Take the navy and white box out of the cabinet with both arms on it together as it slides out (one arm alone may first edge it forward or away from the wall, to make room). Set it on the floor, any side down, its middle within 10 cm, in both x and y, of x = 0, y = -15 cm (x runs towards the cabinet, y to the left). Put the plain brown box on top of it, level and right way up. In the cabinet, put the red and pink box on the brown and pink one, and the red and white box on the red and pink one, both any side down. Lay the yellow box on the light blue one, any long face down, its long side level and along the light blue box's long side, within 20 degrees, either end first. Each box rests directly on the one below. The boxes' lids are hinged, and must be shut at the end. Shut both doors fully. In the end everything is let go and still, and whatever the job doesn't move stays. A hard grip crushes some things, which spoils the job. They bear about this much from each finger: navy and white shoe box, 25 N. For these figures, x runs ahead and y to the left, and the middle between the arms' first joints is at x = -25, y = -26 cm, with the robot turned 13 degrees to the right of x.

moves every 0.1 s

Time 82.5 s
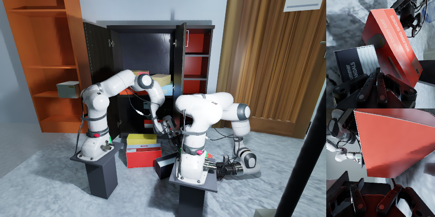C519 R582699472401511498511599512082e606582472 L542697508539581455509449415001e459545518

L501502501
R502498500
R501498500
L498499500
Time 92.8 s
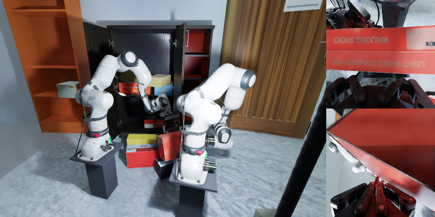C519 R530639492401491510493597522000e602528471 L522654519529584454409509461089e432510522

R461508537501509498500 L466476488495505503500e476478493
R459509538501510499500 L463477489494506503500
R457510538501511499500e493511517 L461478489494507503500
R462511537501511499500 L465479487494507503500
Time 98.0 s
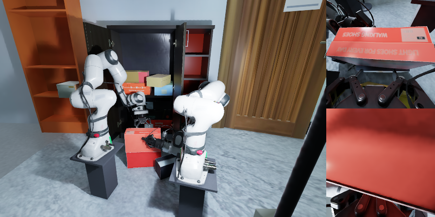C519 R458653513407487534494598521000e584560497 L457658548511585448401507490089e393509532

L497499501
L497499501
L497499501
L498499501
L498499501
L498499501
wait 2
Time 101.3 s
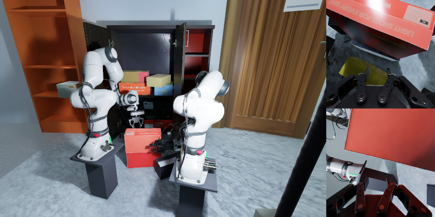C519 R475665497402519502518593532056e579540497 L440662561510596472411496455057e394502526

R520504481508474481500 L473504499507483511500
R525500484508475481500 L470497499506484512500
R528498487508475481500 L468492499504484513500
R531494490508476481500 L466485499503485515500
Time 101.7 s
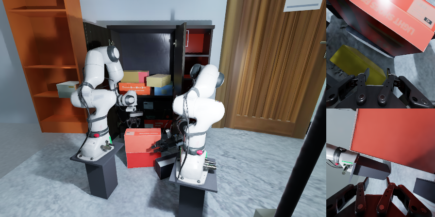C519 R481667494408536485527586542056e569528497 L432662562503598479420489440057e398499523

R533493493509476481500 L466480498501485515500
R533492494509476481500 L468476495500486515500
R532492495510477481500 L470474492500486515500
R530493495510477481500 L474474489500487513500
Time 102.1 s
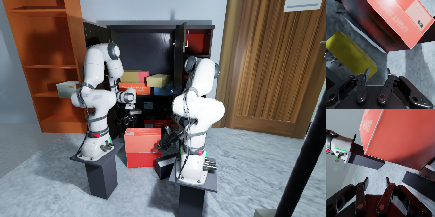C519 R489667493420554473533577555056e560516493 L424656563493598479432480429057e400494517

R528494495511477481500 L477474486500487512500
R525496495512478481500 L482475483500488510500
R523497496512478481500 L485476482500488509500
R521499496512479481500 L489476480500488507500
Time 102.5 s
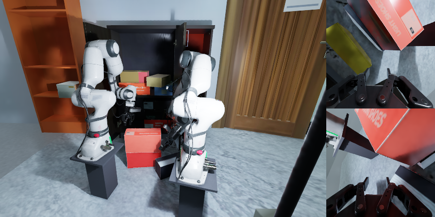C519 R496668492437571467536564568056e550508489 L419649560487597479444475421057e402489509

R520499496512479481500 L492476479500488506500
R517498499512480482500 L495478478500488504500
R514496501511482484500 L498480477499488502500
R511495504510484487500 L500484478498489501500
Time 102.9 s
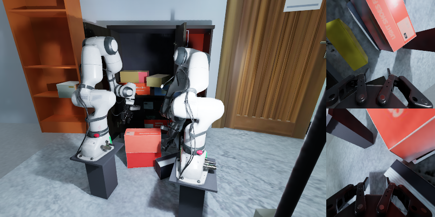C519 R501669491456584467534549580056e542503485 L418643556485596478453473416057e402486502

R509492508508486490500 L501488480497489500500
R507491510507487492500 L502492482497490499500
R506490512506488493500 L502494483497491498500
R504490513505489494500 L502496483496491498500
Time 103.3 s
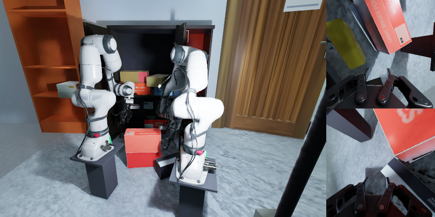C519 R503669493466589469531542586056e537500483 L418641553488596476460473413057e402484498

R503490513505489494500 L501496484496491498500
R502490512505490495500 L500496486496492498500
R501491509504491496500 L499496489497494499500
R500492506502493497500 L499497491498496499500
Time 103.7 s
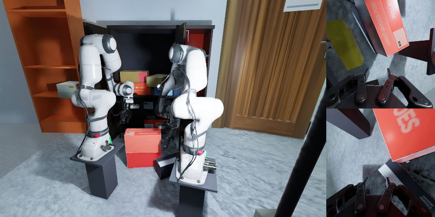C519 R504668495471591471528538588056e535499481 L418640550490596473464471411057e402484496

R500493504501494498500 L498498493498497499500
R500493504501495498500 L499498494498497499500
R500494504501495499500 L499498494498497499500
R499494504501495499500 L498498494498497499500
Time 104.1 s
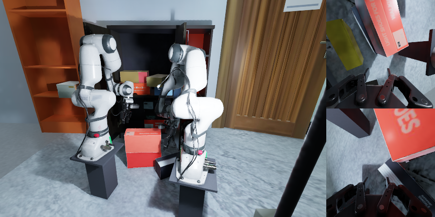C519 R504668496472591471527537589056e534499480 L418640550491596472466471411057e401484496

R498494503501496499500 L498499495
R497494502 L499499497
R498496500 L501499498
R499498499
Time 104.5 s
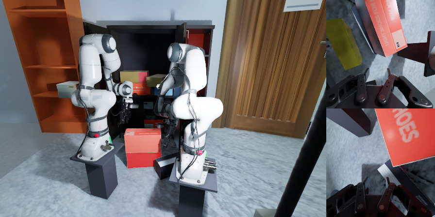C519 R503666497474592471524535590056e532497478 L417640549491595471468470410057e401483496

hold
R502501499
R501502500
hold
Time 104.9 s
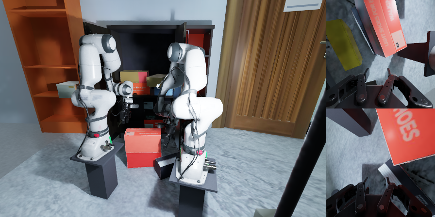C519 R504666496474592471524536590056e532497478 L418639549492595471467470411057e401483495

hold
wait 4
R500496507502496500500 L496503494497494497500
R501491514504493500500 L493506487494488494500
R501486522505491500500 L490508483492485492500
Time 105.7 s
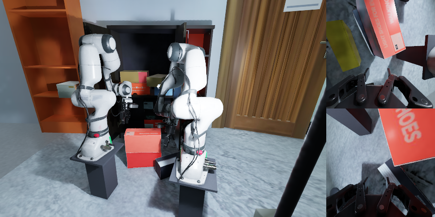C519 R504665497475592471520535592056e533497478 L418640546497595468472468410057e401483496

R500481529506491500500 L487511483492484492500
R498478531506492501500 L488512484492485492500
R496477531506493501500 L491514485492486493500
R495478530505493501500 L493516486491486493500
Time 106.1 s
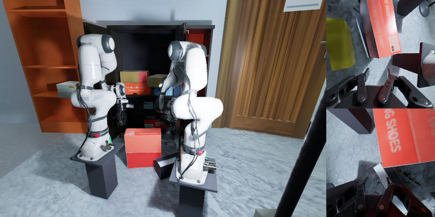C519 R505661504477594473513530594056e533495475 L415641542510592462482464408057e398483496

R495479530505493502500 L494518487490487493500
R495481530505493502500 L494520487490487493500
R495482530505493502500 L494522487490487493500
R495484531505492502500 L496523487490488493500
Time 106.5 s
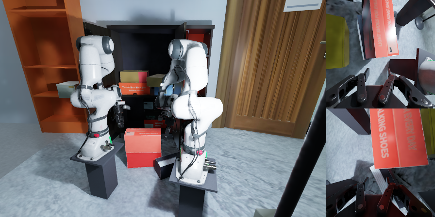C519 R505656513478595476507526596056e534492472 L413644536523587457492457410057e395485501

R495486531506492503500 L497524487489488493500
R494491535506491502500 L499528485489488493500
R493495537506491501500 L501532485489488494500
R493503535505492501500 L503535485490490495500
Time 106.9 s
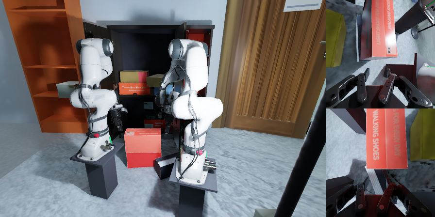C519 R505652522478596480499520598056e534492472 L413650530534581452500449414057e392489508

R492512532505493501500 L505538485492491496500
R492521524503495501500 L506538487494494498500
R492528519502496500500 L507537489496496499500
R493532516502497500500 L507534491497497500500
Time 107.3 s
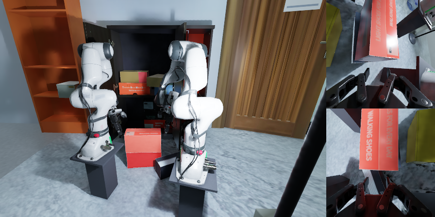C519 R504654527478596482496518598056e534494475 L415657525540577450503444417057e389494516

R493533514502497500500 L508531493
R494526512502497500500 L506524496
R491519511 L508518500
R488512510 L510513503
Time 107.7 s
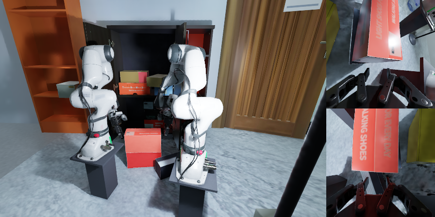C519 R503660528479596482495518598056e533498480 L417661522541576450504443418057e388497520

R486508509 L510511505
R486507508 L509511504
R486507508 L509511504
R486508507 L509511503
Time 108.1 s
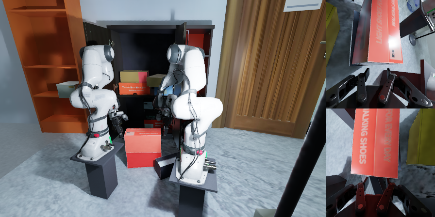C519 R501660528479596482493517598056e532498480 L419661523541576450503444417057e389497520

R485508507 L510511503
R484508507 L510511503
R483508507 L511511502499499501500
R485508507 L508511502
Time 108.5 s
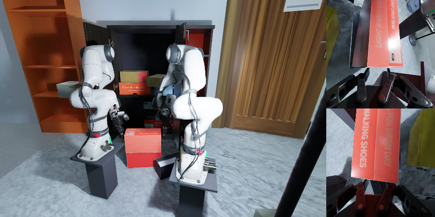C519 R499660528479596482492517598056e531498480 L421661523542576450503444417057e389497520

R488508508 L506512502
R490508508 L504512502
R491509508 L503512502
R491509508 L503512502
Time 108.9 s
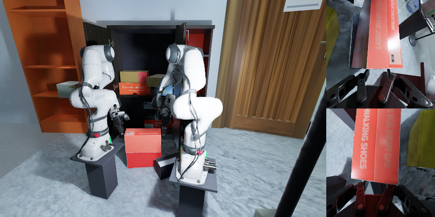C519 R498660528479596482493517598056e530499480 L422661523542576450503444417057e389497521

R491509508 L503512502
R492508506 L503511502
R493506504 L503508501
R494503502 L503505501
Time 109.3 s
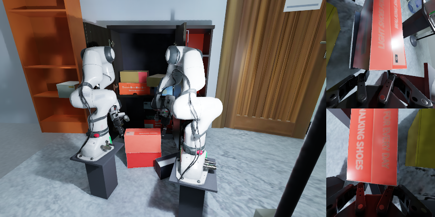C519 R498662530480596483494516599056e530500481 L422664523542576450504444417057e389499523

R494501501 L503501501
R494498499 L503499501
R494497498 L502498500
R494497498 L502498500
R494497498 L502497500
R494497498 L502497500
R494497497 L502497500
R494497497 L502497500
R494497497 L502497500
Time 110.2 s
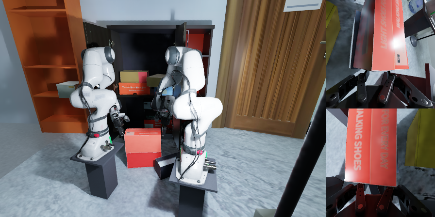C519 R498662530480597484494516599056e530501482 L422665524541576450505443418057e389500523

R494497497 L502497500
R484496496499499503500 L511495500499501498500
R474495495498499504500 L519493500498501497500
R469494495498499504500 L524491500497501496500
R463492494498499505500 L528489499496500495500
R463482496498499505500 L528479501497500495500
R463471498499499505500 L528469502497500495500
R462460501500499505500 L527458506498501496500
R461450503501499506500 L526448508499501496500
R460440506502499506500 L524439511500501496500
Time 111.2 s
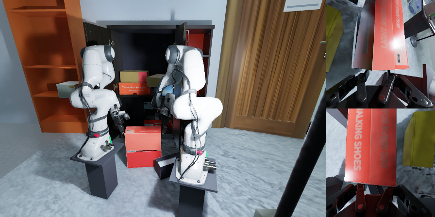C519 R498658534479597486495513599056e530498479 L422660527542577452505445417057e390496519

R458434507503499506500 L523433511501501497500
R456429508504498507500 L521428512502501498500
R457443501502498506500 L522442504
R457442501502498506500 L523441504501501498500
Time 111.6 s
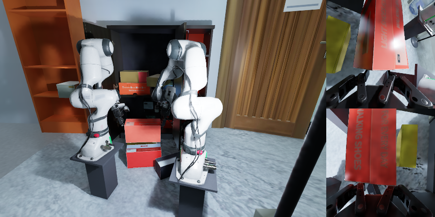C519 R497644541477597492495507600056e532492471 L421646535542580456505450414057e392488506

R456442503503498506500 L523441507502501498500
R456437507504498507500 L524436512504501498500
R455432512505498507500 L524432517505501498500
R456445505503498507500 L525445510503501498500
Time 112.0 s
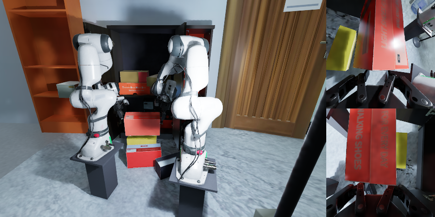C519 R496631547475597498495501600056e533488464 L420632541541583461505456411057e395483493

R455444506504498507500 L525444512504501498500
R454443507504498507500 L525444513504501497500
R453438511505498507500 L525439518505501497500
R451432513506498507500 L525433520506501497500
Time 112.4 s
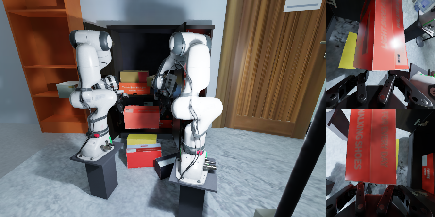C519 R494618553472596505495493600056e534485458 L418620548539586468506463407057e398480481

R453445505503498507500 L526446512503501497500
R453444503503498507500 L527445510504501497500
R452442502504497506500 L528443509504501496500
R451436505505497507500 L527436512505501496500
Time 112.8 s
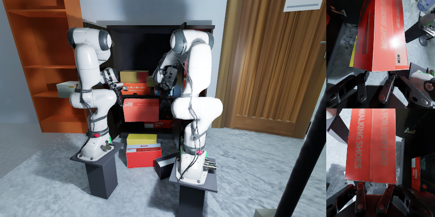C519 R493605560470595512495486599056e535483452 L417607554538589474506469405057e401479472

R452447499503497506500 L529447507503501496500
R451444498504497506500 L529444505504501495500
R451442498504497506500 L529441505504501495500
R449435499505497506500 L529434505505500495500e503503464
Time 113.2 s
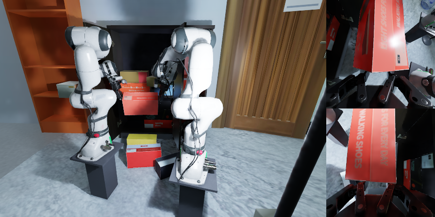C519 R491594564468593517495480598056e536482448 L415596558537591479506475403057e403479466

R451447495503497505500 L531445501503501494500e501503470
R451444494504497505500 L532443501504500494500
R452441493504497504500 L534441499504501494500
R452435494505497504500 L534434500505501494500
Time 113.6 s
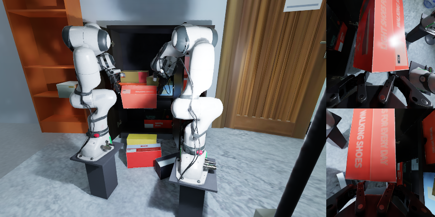C519 R488578568466591524495473596056e536481442 L412580562536592486506483402057e404480458

R454447491503497504500 L536446497504501494500
R453444490504496504500 L536443496504500494500
R453443489504496503500 L536441495505500493500
R451437492506496503500 L536434497506500493500
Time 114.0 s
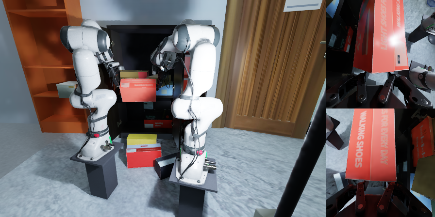C519 R487564570465589530494466594056e536480437 L411566564535593493507490401057e405481452

R450431494507496504500 L535428499507500493500
R452447491504496504500 L537443497505501493500
R453448493505496504500 L539444499506501493500
R453448496506496504500 L540443502507501493500
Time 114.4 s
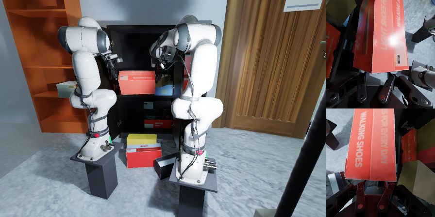C519 R485549573464586537493458591056e537479434 L409552567535594501507498400057e405482448

R452443502508496504500 L540437508509501493500e493504485
R451438505510495505500 L540432511511501493500e492503486
R451437509511495505500 L541430514512501493500
R452438512513494505500 L542432517513501493500
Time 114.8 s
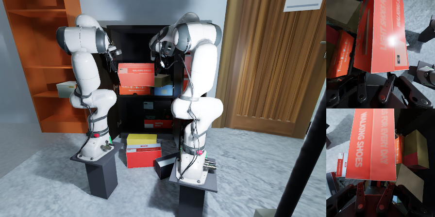C519 R484533579463580546494448585056e536479433 L407535573534593513508511401057e404483446

R453441517514494505500 L544435521514501493500
R454443521515493506500 L546437525515501493500
R454447527516492506500 L547441530516501493500
R453451533516492506500 L547444534517501493500
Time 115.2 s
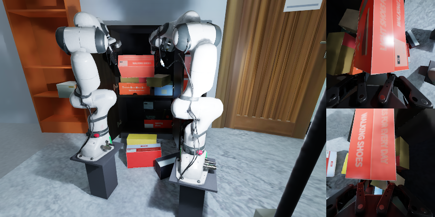C519 R483517587461571559494434575056e536479434 L407520582532591528508527404057e404483446

R453458539516491506500 L548449540517501493500
R452463544516491506500 L548452545517501493500
R453471546515492506500 L549460549516502493500
R452476546514493505500 L549466551515503493500
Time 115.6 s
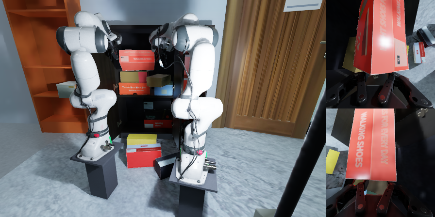C519 R483506602459559570493422562056e536481442 L407509594528585545510544411057e404482448

R452482536511493505500 L549473543512504493500
R451485534511493505500 L548477543512505493500
R451486535511493504500 L548479545512505493500e491495522
R451487528510493504500 L548482540511505494500e491495520
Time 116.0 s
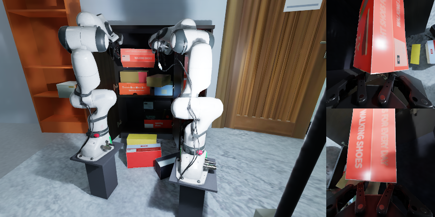C519 R483504614460551576495416554056e535483452 L406506605526580554510553416057e403481452

R451490531510493503500 L548485543511505494500
R450492534510493503500 L547487546511505495500
R449493529509493503500 L546488542510505495500
R448496532509494503500 L546490544510505496500
